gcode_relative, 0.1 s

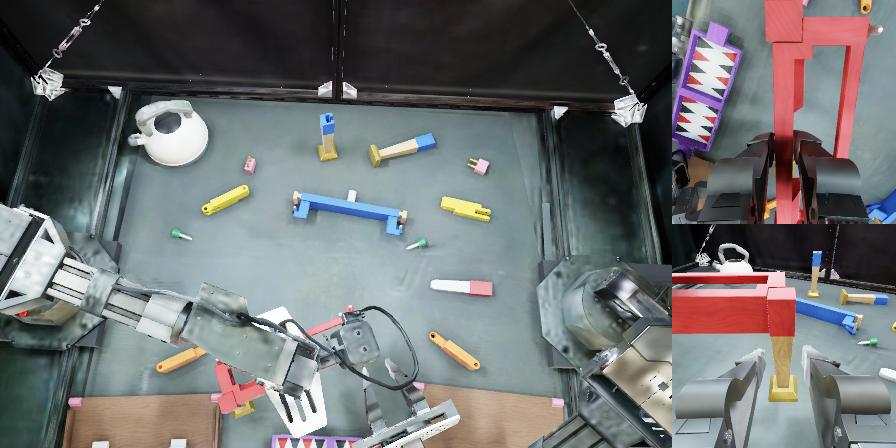R -118 -82 141, 88 41 -26, 42 -91 0, 28. L -138 46 172, 0 0 -100, 91 41 0, 14. Camera -184 -12 924, 35 0 -94, 4 -100 1

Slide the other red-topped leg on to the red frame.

T1 G91 G1 X-1.3 Y-4.8 Z10.8 A1.2 B2.0 C0.1 S27.6
T2 G91 G1 X0.0 Y0.0 Z0.0 A0.0 B0.0 C0.0 S0.0
